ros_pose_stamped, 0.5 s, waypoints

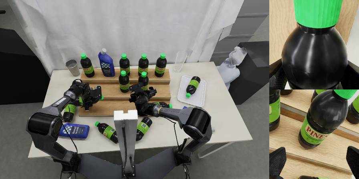R 341 -107 202, 79 -12 -60, 12 -93 35, 87. L 338 223 147, 28 4 -96, -96 -3 -28, 65. Camera -159 -22 976, 56 -4 -83, -6 -100 0
right_pose: {position: {x: 0.3414, y: -0.1066, z: 0.2024}, orientation: {x: 0.885, y: 0.131, z: 0.427, w: 0.132}}
right_gripper: {position: 0.0872}
left_pose: {position: {x: 0.3379, y: 0.2227, z: 0.1473}, orientation: {x: -0.711, y: 0.688, z: -0.089, w: 0.111}}
left_gripper: {position: 0.0649}

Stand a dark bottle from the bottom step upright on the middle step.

right_pose: {position: {x: 0.3005, y: -0.0979, z: 0.1838}, orientation: {x: 0.858, y: 0.330, z: 0.357, w: 0.163}}
right_gripper: {position: 0.0884}
left_pose: {position: {x: 0.3712, y: 0.2333, z: 0.1874}, orientation: {x: -0.783, y: 0.551, z: -0.270, w: 0.098}}
left_gripper: {position: 0.0382}
